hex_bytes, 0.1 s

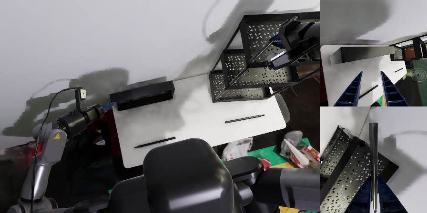R 365 566 356, -16 86 49, -63 -47 62, 12. L -226 863 221, 55 60 58, 73 -68 1, 37. Camera 1160, 0 97 24, 100 0 0

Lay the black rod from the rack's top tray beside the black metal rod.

9008C281B73684F65BFFF800800800800800800A52
